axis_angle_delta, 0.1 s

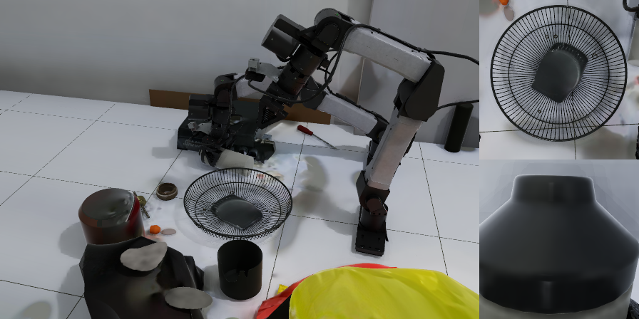R 492 8 30, 11 -2 -99, -20 -98 0, 65. L 281 225 319, 50 -1 -87, 1 -100 2, 94. Camera 58 1126 775, 26 -81 -53, -95 -31 0

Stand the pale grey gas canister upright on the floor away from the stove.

right position: 0.7 0.2 1.8; rotation: 0.01 -0.88 0.47 5.2; gripper: 2.4
left position: 0.0 0.0 0.0
